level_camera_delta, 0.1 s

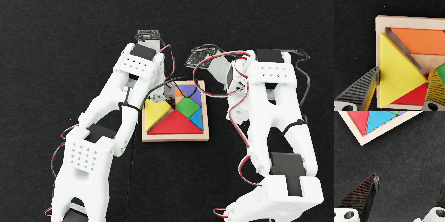R 133 470 229, -1 100 0, 43 0 90, 59. L -10 514 255, -1 100 0, 100 1 2, 46. Camera 540, 3 90 43, 100 -3 0

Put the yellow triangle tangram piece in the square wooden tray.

R500500500500500500499 L500500500500500500513
